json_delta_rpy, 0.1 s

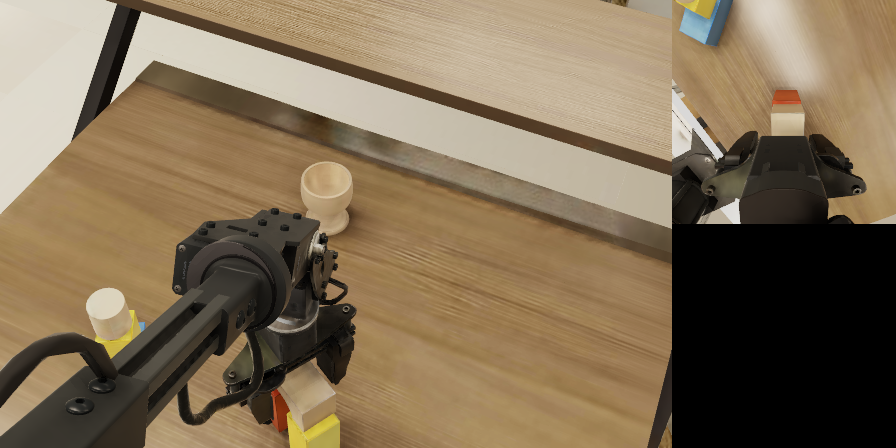R 220 39 83, -2 0 -100, 87 -49 -2, 49. Camera -26 -114 604, 58 28 -76, 44 -90 0

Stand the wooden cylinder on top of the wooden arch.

{"arm": {"position": {"x": -0.4, "y": 3.5, "z": 13.5}, "rotation": {"roll": 0.0, "pitch": -0.2, "yaw": 0.4}, "grip": 1.00}}
